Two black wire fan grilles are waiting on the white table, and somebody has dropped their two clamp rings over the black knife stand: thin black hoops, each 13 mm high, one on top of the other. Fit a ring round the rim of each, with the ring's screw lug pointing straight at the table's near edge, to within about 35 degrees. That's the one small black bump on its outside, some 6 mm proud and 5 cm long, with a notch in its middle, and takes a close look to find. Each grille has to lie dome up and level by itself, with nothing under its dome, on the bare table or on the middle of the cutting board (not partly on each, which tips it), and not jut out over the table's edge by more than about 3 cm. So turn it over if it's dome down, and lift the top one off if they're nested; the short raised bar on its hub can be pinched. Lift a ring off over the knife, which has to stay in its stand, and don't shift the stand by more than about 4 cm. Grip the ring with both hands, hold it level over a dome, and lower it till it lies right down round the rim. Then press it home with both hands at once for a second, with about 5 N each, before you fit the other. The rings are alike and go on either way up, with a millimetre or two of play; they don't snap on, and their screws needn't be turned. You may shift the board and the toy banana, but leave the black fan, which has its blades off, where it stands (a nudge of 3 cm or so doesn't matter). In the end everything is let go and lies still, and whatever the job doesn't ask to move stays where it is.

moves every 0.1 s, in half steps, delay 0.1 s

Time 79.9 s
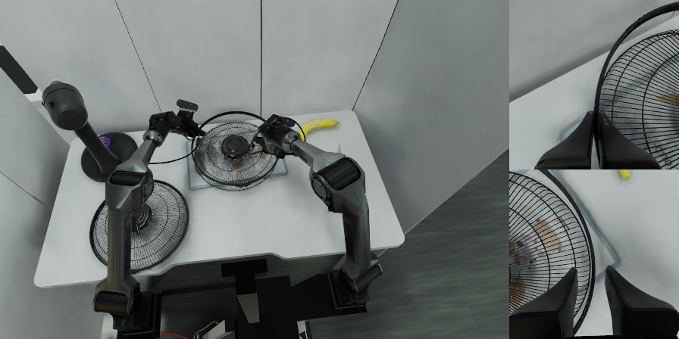C558 R516708398512595529592501460026 L440715432524583551591498460005

hold
R502508501
R503518504501500503500
R503538506504500505500
R502556513505500507500
R502562513505500507500
R501560512505500507500
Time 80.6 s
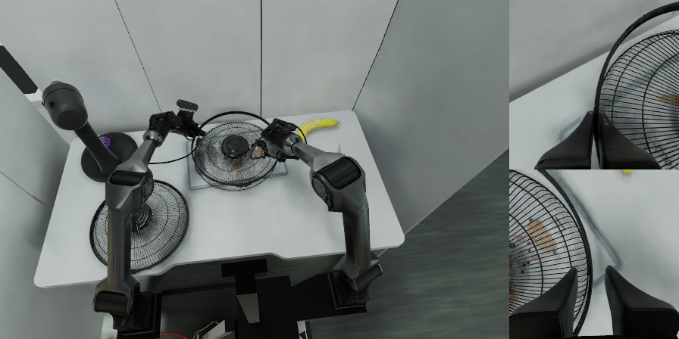C558 R517714399510595530591503460026 L440715432524583551591498460005

R498544508504500505500
R496530507
R497512505
R497500505
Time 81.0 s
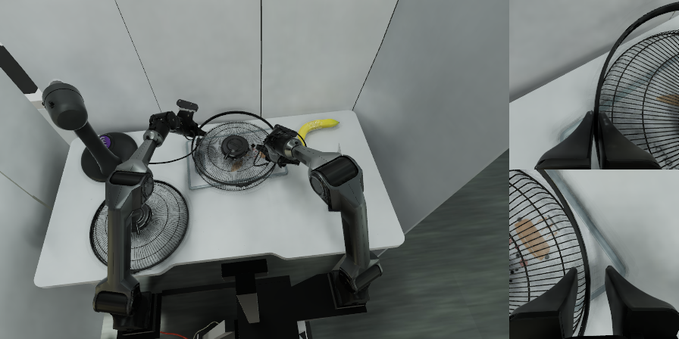C558 R518721399508595531591505459026 L440715432524583551591498460005

R498498504499500502480
R498498504499500502480
R496498503499500502492
L495500502
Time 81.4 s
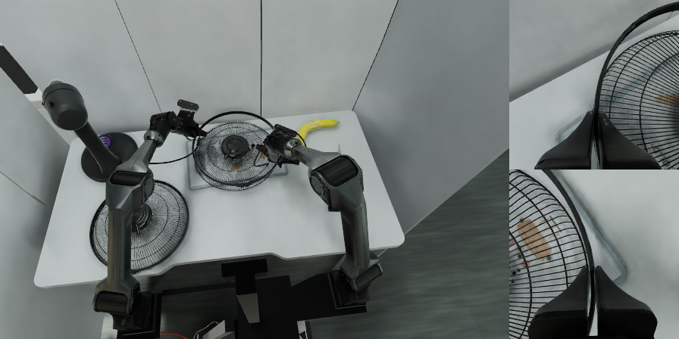C558 R517721400508594532591506460005 L441715432525583551591497459005

L495500502
L496500503
R497500501 L495504502
R498502499 L496508500
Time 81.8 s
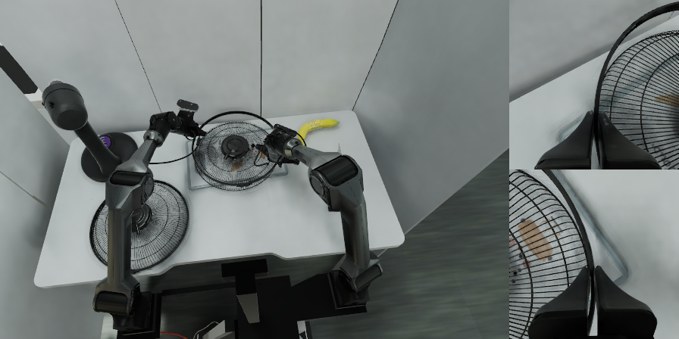C558 R517721400507594532591507460004 L441715432525583551591497460005

R496506498497500496500 L496518500499502497500
R496510495497500494500 L494528499496502495500
R494514494497500494500 L494538499495500493500
R497520494496500491500 L495550497494500494500
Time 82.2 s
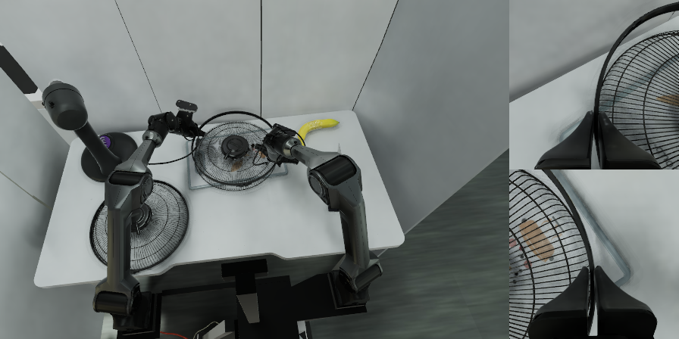C558 R516722401508595531591506460004 L440716432526582551591496459005

R499526493498500492500 L497552496496500495500
R500530496498500495500 L499550497
R502528496 L501544498
R502526496 L500538500
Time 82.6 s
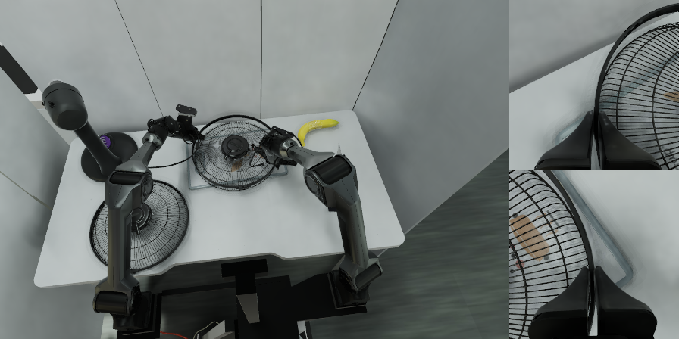C558 R516725400510595529591503460004 L439722432528582550591493459005

R502520496 L498528499
R502514496 L498522499
R503510495 L499520497
R503510495 L499518497
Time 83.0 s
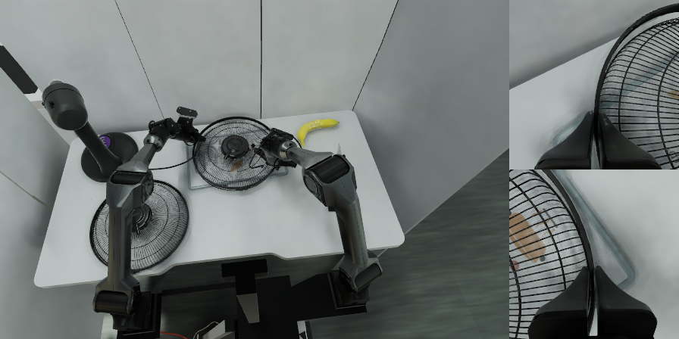C558 R516727400511595529591502459004 L439724432528582550591493459005

R503510495 L499518497
R502506496 L499518497
R502504496 L499514497
R502502496 L498512499
